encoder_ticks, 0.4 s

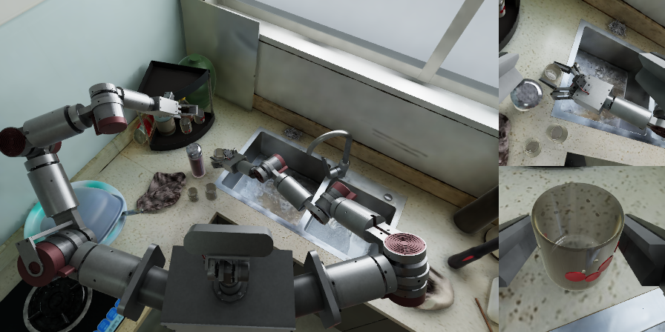R joints -37 102 62 -34 16 29 2, 601 115 45, 62 53 -57, 65 -76 0, 57. L joints -41 50 6 -93 -103 69 -67, 518 178 401, 49 -44 -75, -23 -90 38, 82. Camera -192 -30 1200, 54 0 -84, 4 -100 2
1622,3214,2756,1656,2235,2376,2070,57,1585,2613,2112,992,877,2831,1284,82

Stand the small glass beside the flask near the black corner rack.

1623,3217,2756,1668,2227,2366,2074,43,1585,2613,2112,992,877,2831,1284,83
